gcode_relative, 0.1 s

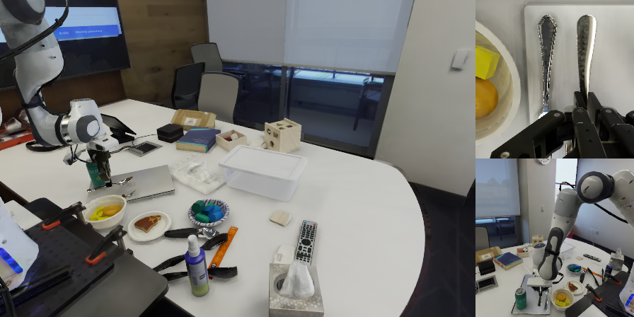R 416 294 72, -1 -1 -100, 61 79 -1, 10. Camera -45 -646 659, 73 49 -48, 54 -84 -3

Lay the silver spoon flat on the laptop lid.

G91 G1 X0.1 Y0.4 Z-1.7 A0.1 B-0.1 C-0.2 S0.3
